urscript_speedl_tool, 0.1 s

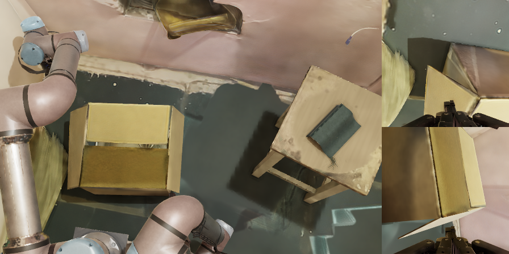R -69 1661 152, -12 56 82, 17 -80 58, 0. L -495 1657 560, 19 82 -54, 98 -12 17, 1. Camera 1369, 0 97 24, 100 0 0

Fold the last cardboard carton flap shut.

speedl(in_tool([0.000, 0.000, 0.000, 0.00, 0.00, 0.00]), a=5) # right
rq_move(255) # right
speedl(in_tool([-0.002, -0.001, -0.004, 0.00, 0.02, 0.01]), a=5) # left
rq_move(254) # left
